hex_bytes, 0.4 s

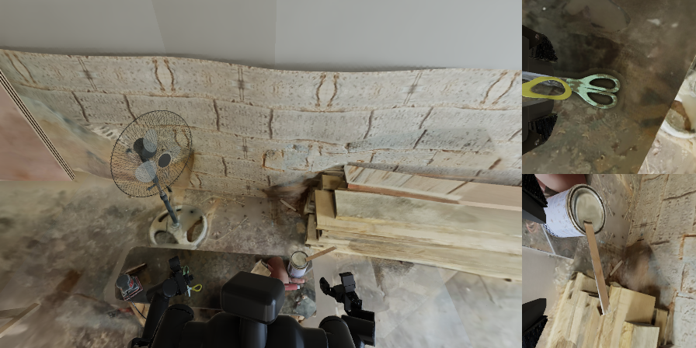R 344 1226 456, -15 58 80, 98 -2 19, 82. L -434 1387 485, -19 91 37, 89 0 45, 27. Camera 1443, 0 73 69, 100 0 0

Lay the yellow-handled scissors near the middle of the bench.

80080080080080080000075BA1F7C17C77F68C0FFF
